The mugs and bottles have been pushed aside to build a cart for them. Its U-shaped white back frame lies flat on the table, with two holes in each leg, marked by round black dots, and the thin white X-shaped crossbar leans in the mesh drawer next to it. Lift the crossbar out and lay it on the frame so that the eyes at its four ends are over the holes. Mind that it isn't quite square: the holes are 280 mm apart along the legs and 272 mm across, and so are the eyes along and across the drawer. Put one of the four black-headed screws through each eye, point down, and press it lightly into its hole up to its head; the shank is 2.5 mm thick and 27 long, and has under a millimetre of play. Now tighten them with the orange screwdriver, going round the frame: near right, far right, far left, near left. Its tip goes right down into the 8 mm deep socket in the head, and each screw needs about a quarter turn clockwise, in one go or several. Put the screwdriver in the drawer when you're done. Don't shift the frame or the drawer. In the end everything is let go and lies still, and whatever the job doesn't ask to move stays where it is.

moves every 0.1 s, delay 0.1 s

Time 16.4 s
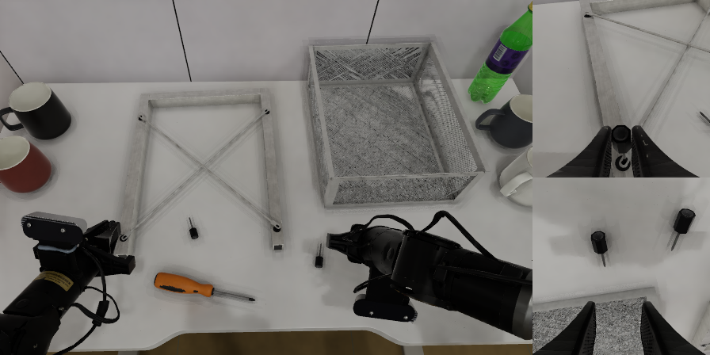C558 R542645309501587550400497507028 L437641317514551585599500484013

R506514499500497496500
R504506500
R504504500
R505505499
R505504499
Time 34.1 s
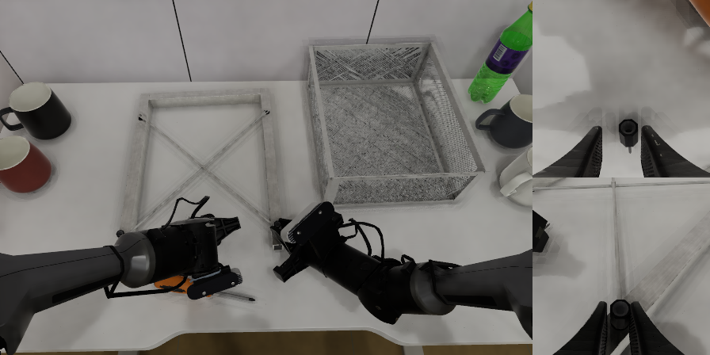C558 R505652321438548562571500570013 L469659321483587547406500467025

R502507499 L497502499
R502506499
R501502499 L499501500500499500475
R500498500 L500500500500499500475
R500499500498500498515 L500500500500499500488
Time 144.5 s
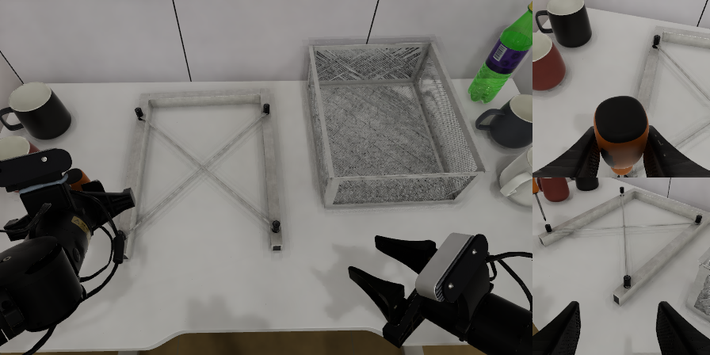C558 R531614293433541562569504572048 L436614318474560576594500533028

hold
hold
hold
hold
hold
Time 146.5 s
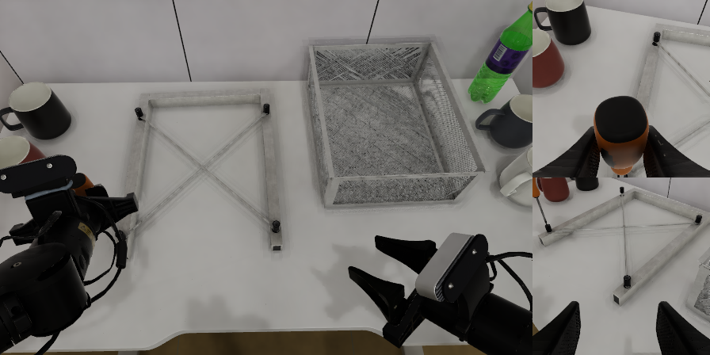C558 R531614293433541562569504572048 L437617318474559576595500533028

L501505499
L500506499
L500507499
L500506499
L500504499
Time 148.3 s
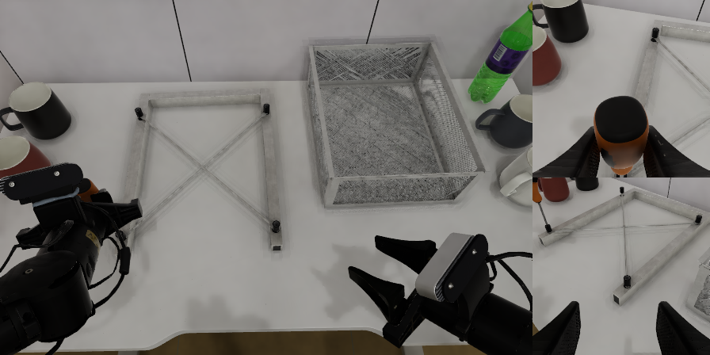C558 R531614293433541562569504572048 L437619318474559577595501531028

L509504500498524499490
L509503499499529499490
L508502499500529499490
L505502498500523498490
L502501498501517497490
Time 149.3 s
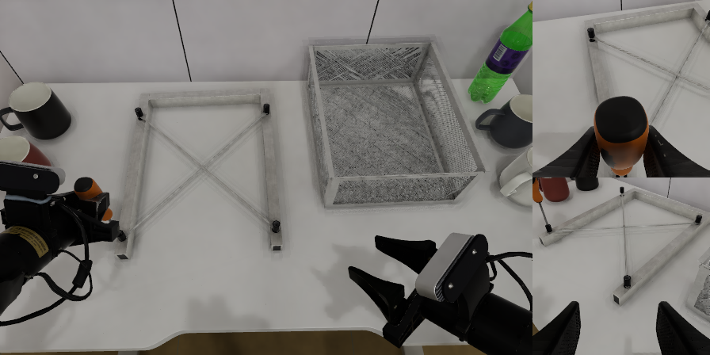C558 R531614293433541562569504572048 L438619318513559579598501482028

L499503498500506498490
L501503497499508499490
L502504497499509499490
L504504496498513499490
L506503495498516499490
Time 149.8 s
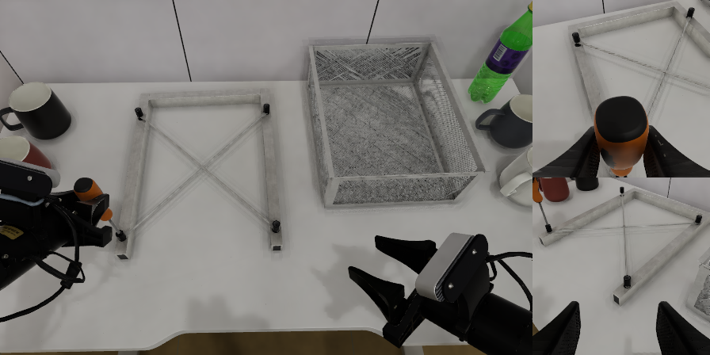C558 R531614293433541562569504572048 L438619318523558578596501471028

L508500494499523499490
L508499495500528499490
L505499496500530499490
L502500497500529499490
L500500498499518499490
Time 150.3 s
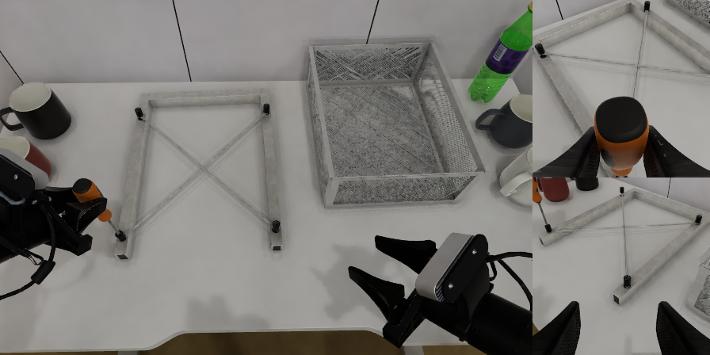C558 R531614293433541562569504572048 L439619318546559566582501442028

L498501499499508499490
L499493500
L501484501
R499493511503502500500 L501475501
R498487521506504500500 L500466500
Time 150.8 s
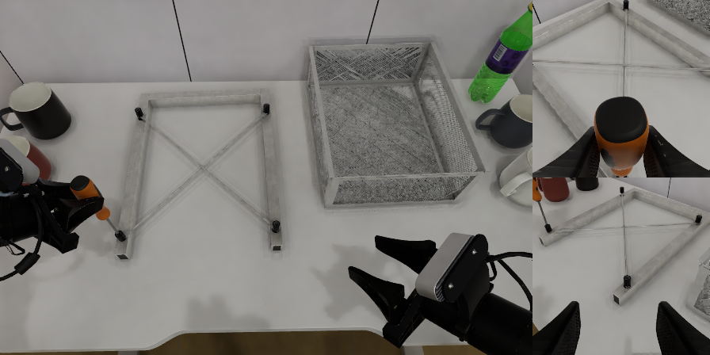C558 R531614294433541562569504572048 L438617318551560562578498438028

R491476532512504502500 L514470504502502496490
R485468539516503503500 L529476508503503492490
R476468538516498503500 L554479512503504485490
R472472533515495503500 L571476518502503479490
R477481521509493503500 L551481515501500483490
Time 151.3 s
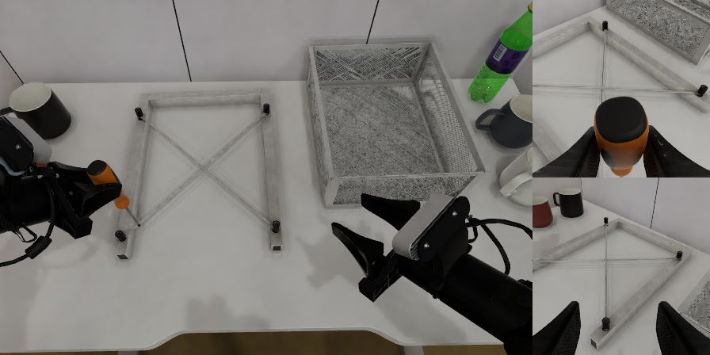C558 R524605307434529570571494570048 L454610321562553558573489432028

R475490513505488502500 L556484508497499482490
R471499509501485501500 L569485502493500480490
R469504503498483500500 L580489492489500478490
R470509500497482499500 L579492485486499479490
R475514498494484499500 L559495484487498484490
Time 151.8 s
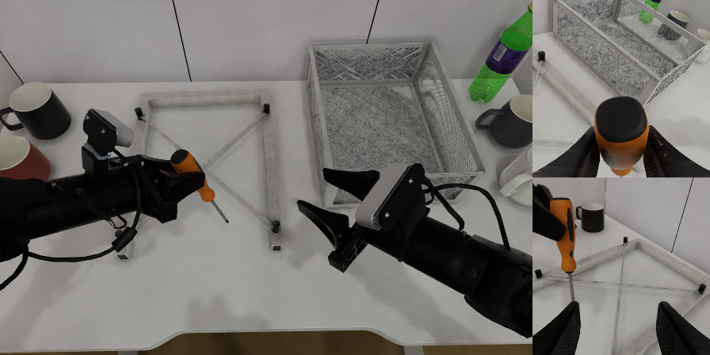C558 R513605312423527557558493581048 L483608320575542550565464433028

R478517496493485498500 L543497485489498488490
R483517494492487497500 L522496492494498493490
R487517494492488497500 L509495497497499496490
R493511496495492498500 L502494501499499497490
R496504498498496499500 L501494502
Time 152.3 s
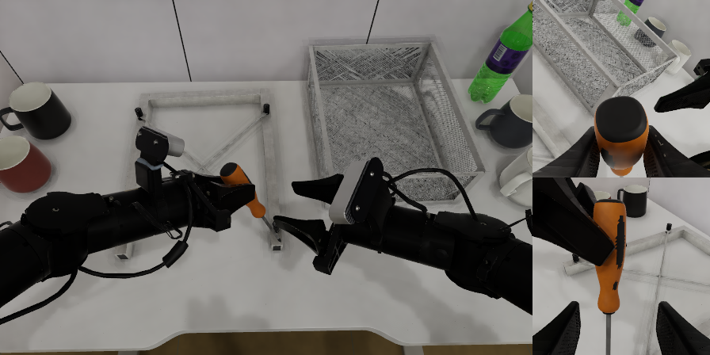C558 R506613310415535539542501591048 L494609317578541548563452438028

L500493502
L500493502
L500494501
L500494501
L500494501
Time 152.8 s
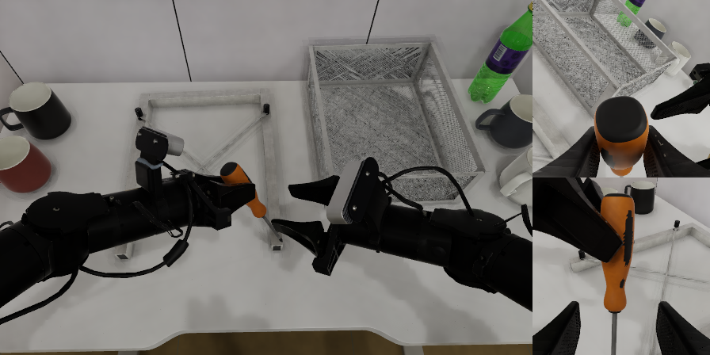C558 R506612310415535538541500591048 L494609317578540548563451440028

L500495501
L501496500
L501497499
L501498499
L500498499
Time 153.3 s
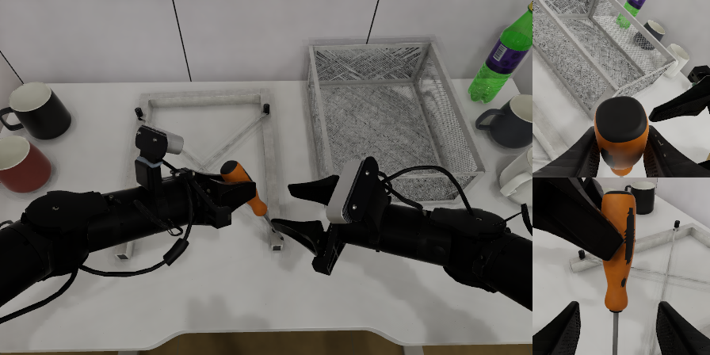C558 R506612310415535538541500591048 L494608317578540548562451439028

hold
hold
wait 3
R491505503499500501493
R481509506499500501493
R477511509499501501491
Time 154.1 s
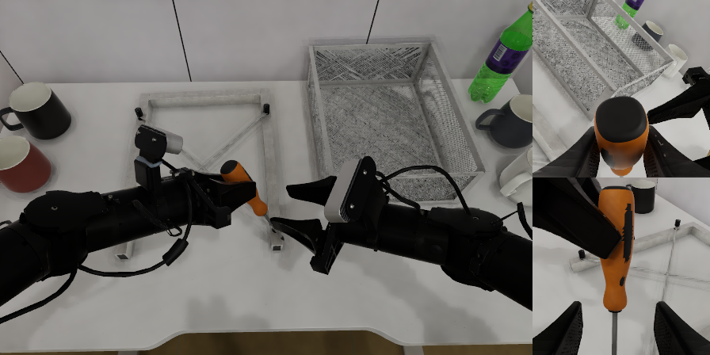C558 R503614310414536537540502591042 L494608317579539548562451439028

R478510511499502501494
R483507510
R486505509
R492503506501501500491
R497501503501501500491
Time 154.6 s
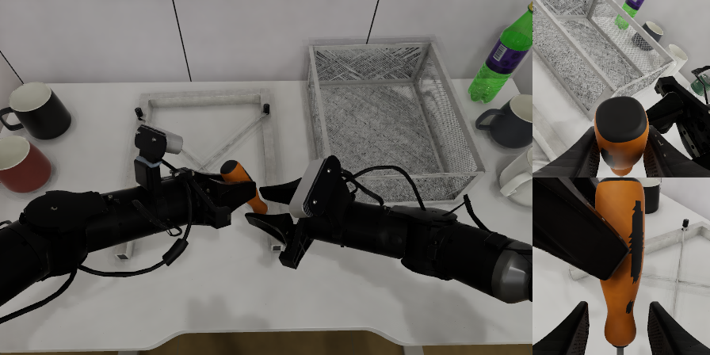C558 R496617313414535537541503591032 L494608317579539548562451439028

hold
hold
hold
hold
R501500501500501499472
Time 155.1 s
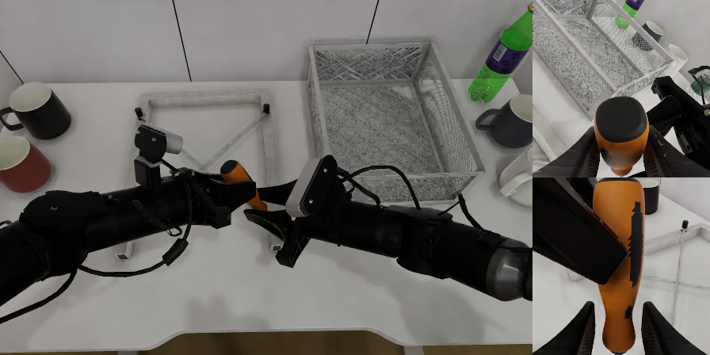C558 R496617314414535538541503591029 L494608317579539548562451439028

R500500500500501499472
R501500500500501500481
R501500501500501500481
R501500501500500500481
hold
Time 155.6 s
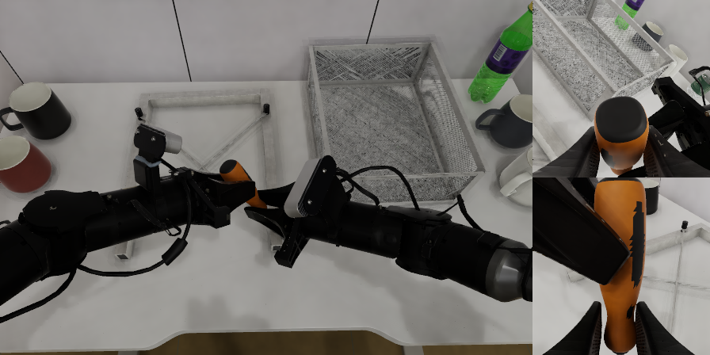C558 R495617314414535538542503591020 L494608317579539548562451439028

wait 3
L500500501500499500515
L500500501500499500514
L500500501500499500511
hold
hold
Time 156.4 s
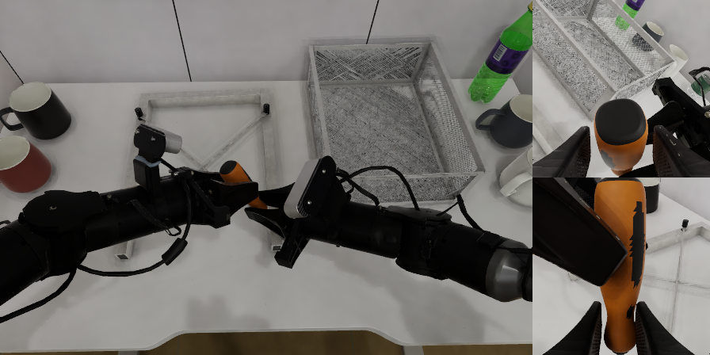C558 R495618313415536538541503591020 L494608317578539548562451439041

hold
L492496495
L482492490
R503497509501504500490 L473490484
R507494519502507499490 L468492479
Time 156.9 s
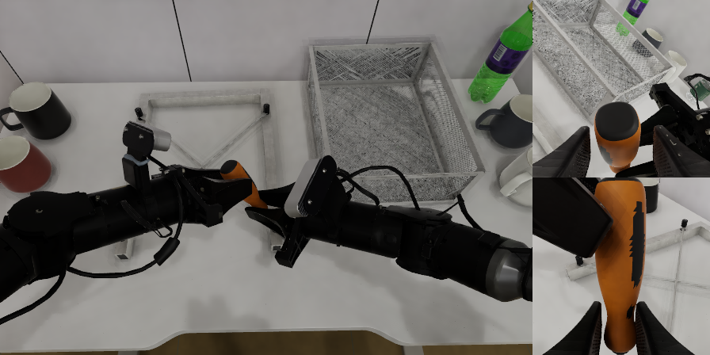C558 R496618314415536538542503591020 L489603315578537551563451439041

R517488537503514498490 L471495478498502502500
R524484551504520498490 L474497479498502503500
R532483560503525497490 L485503485498502503500
R538484562503526496490 L493507491497502502500
R544485560501527495490 L497509495497502502500
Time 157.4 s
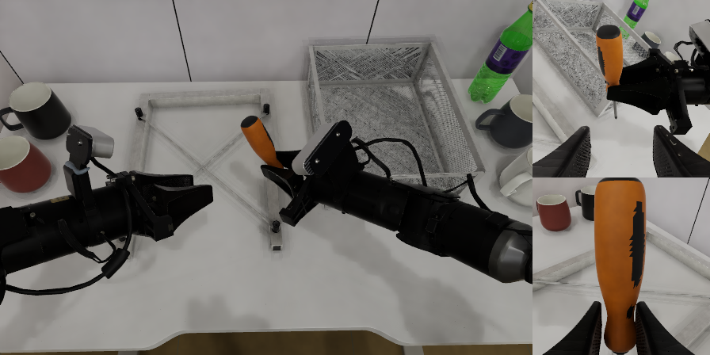C558 R504611333429535561564496577020 L480598310578537551563452439041

R548486558499527495490 L499509496497502502500
R553489553496528495490 L499509496
R557491550495528496490 L499508497
R562496544491529496490 L499507498
R564499539489529497490 L499505499
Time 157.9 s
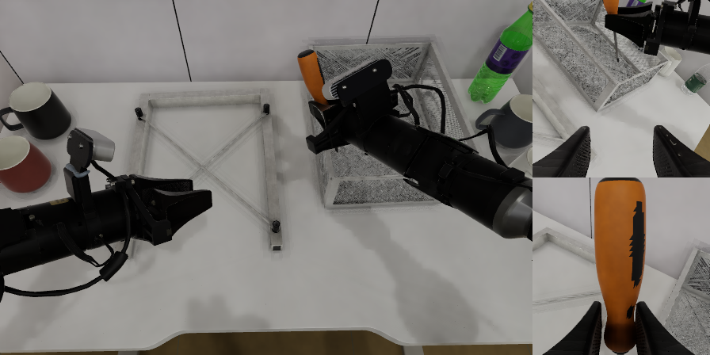C558 R525606357460541582588492547020 L480600309578539549562452438041

R567505531484527497490 L500503499
R569510525480527498490 L500502500
R568521514473525500490
R565529505467523503490
R544548501466515502490
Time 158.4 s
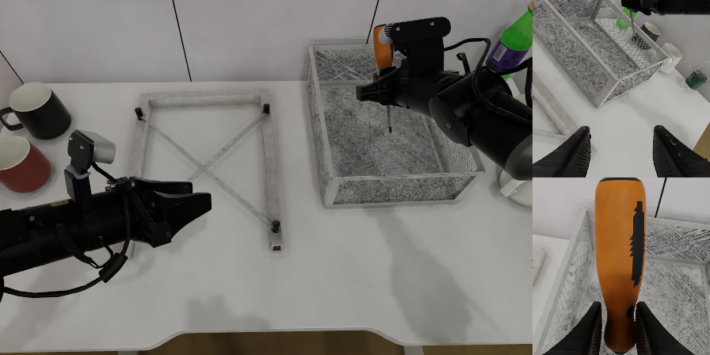C558 R554610368494566575599498510020 L480600308578539548562452439041

R523563500467508502490
R507572502470502501490
R500573503473500501490
R499564502478500500490
R499556500481500500490
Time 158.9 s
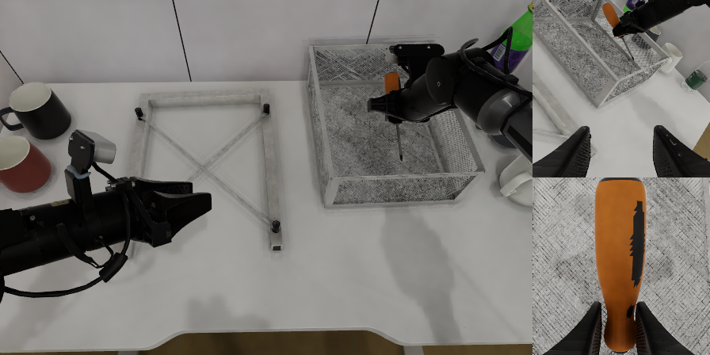C558 R560639370499591542600500503020 L480601309578540548562452439041

R499548499483499500490
R499544498485499501490
R498533497489499501490
R498524497493500501490
R498516498496500500490
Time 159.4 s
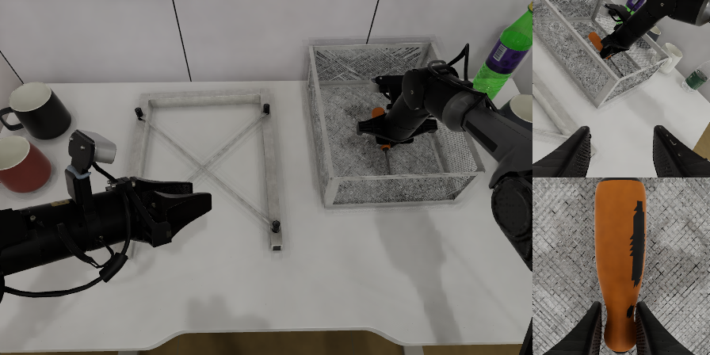C558 R561656369499597525600500503020 L480601309578540548562452439041

R499513499497500500490
R499508500
R498503501
R498500501
R498499501
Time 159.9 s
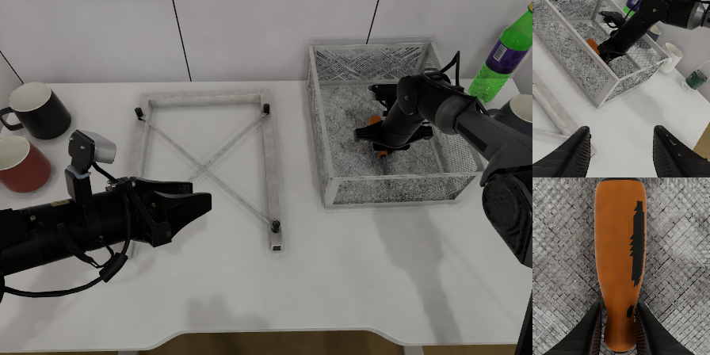C558 R561660369500597522600500503020 L480601309578540548562452439041

hold
hold
hold
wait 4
R500500499500499500517
R500500499500499500517
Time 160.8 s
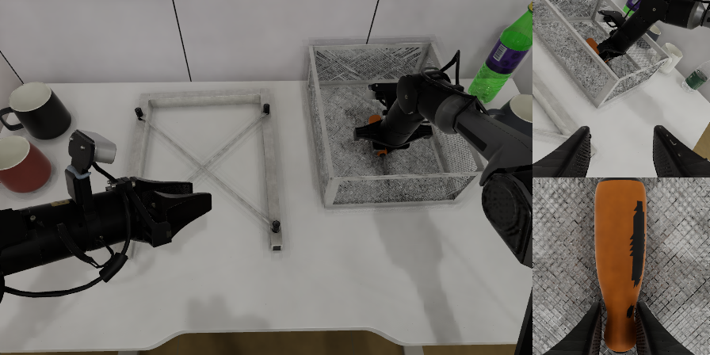C558 R560660369499597523600500503023 L480601309578540548562452439041

R500500499500499500513
hold
hold
hold
R500487498503500500500
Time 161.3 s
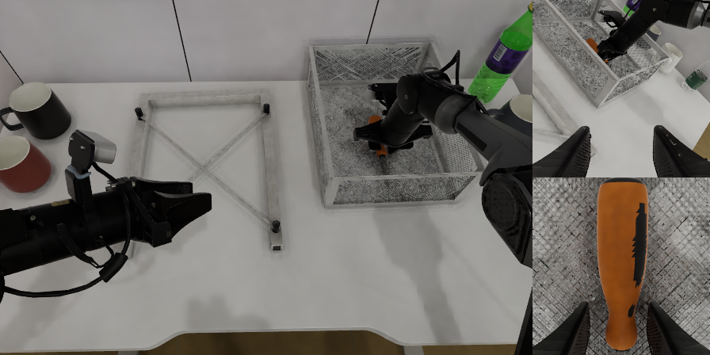C558 R560660369499597523600500503036 L480601309578540548562452439041

R499475496506500500500
R499457495511500500500
R499446495514500501500
R500441492517500500500
R499440489519500500500
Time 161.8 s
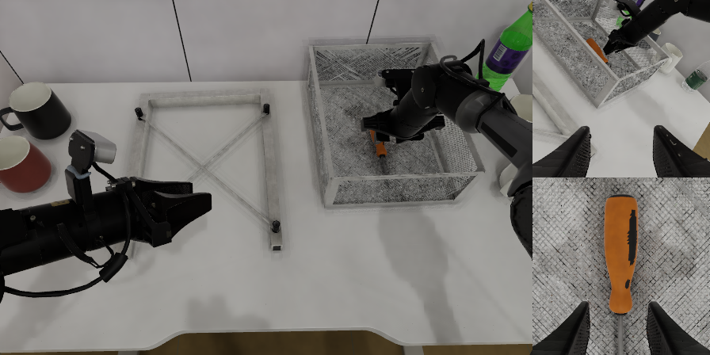C558 R561643367497593535600502503036 L480601309578540548562452439041

R499443484521500499500
R499446481522500499500
R500456483519500499500
R500465487516500500500
R500480493510500500500
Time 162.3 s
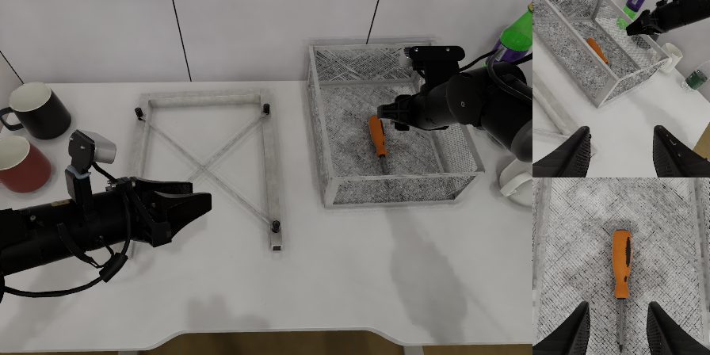C558 R561622359497581559600501503036 L480601309578540548562452439041

R499491498505500500500
R499497501
R499499501
hold
hold
hold
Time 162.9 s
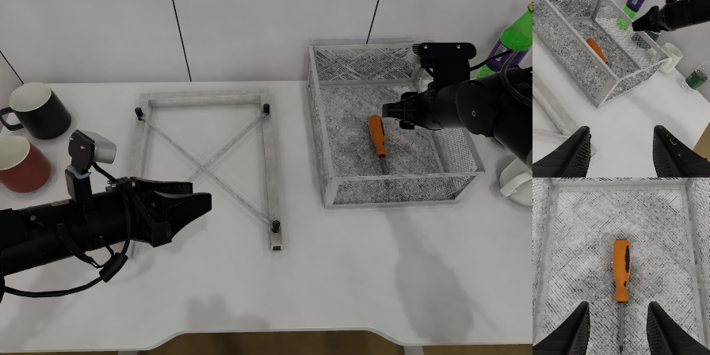C558 R561619359497578562600502503036 L480601309578540548562452439041

hold
hold
hold
hold
hold
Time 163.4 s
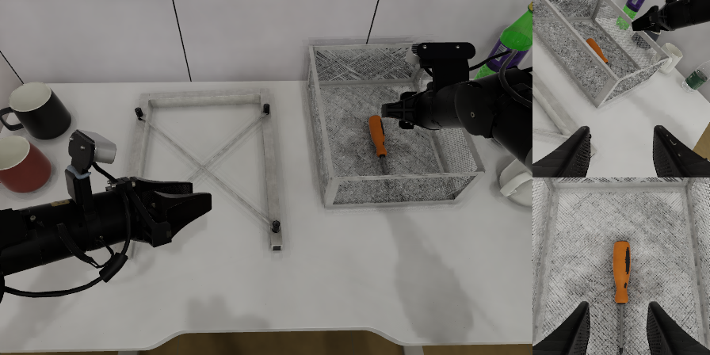C558 R561619359497578562600501503036 L480601309578540548562452439041

hold
hold
hold
hold
hold
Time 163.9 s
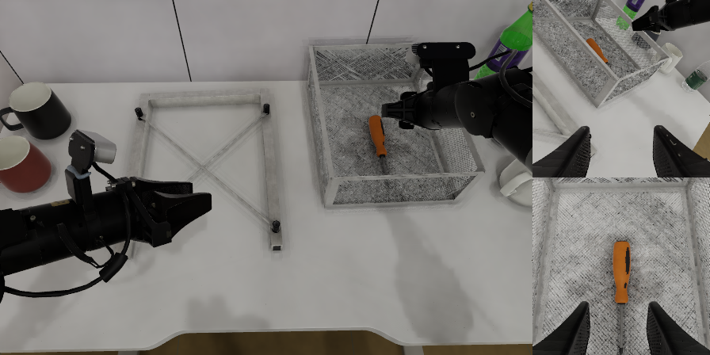C558 R561619359497578562600501503036 L480601309578540548562452439041

hold
hold
hold
hold
hold
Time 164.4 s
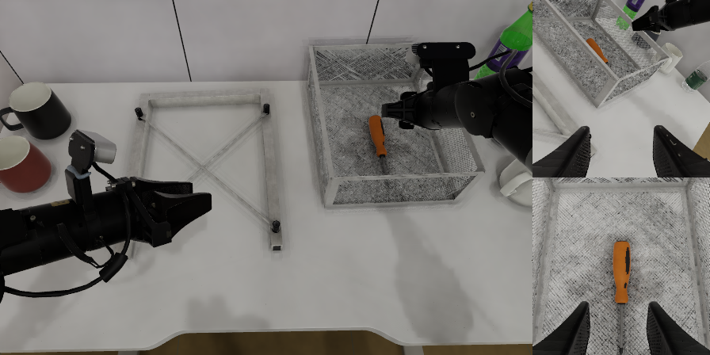C558 R561619359497578562600501503036 L480601309578540548562452439041

done
